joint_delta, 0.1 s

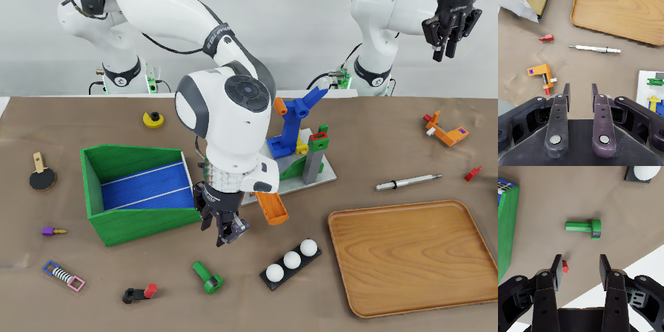R joints 32 37 -5 -66 -12 107 -98, 682 -92 169, 19 -19 -96, 75 66 2, 45. L joints -30 -55 10 -141 19 99 -39, 329 422 337, 25 13 -96, 35 -94 -4, 29. Camera 1030 -45 896, -58 3 -82, 2 100 2

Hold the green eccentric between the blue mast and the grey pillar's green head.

R482650502675519467501499 L483516531529478483540501
